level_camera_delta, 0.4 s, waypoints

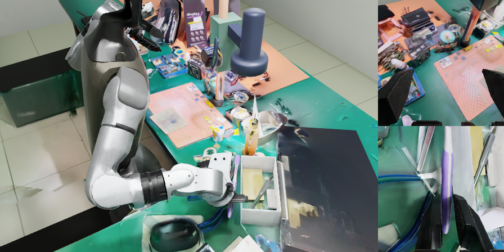R 85 694 513, 36 85 39, 93 -29 -21, 12. L -100 557 1020, 82 57 -7, -6 -4 -100, 82. Camera 731, -1 67 74, 100 2 0

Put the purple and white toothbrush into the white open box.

R498461496501499499491
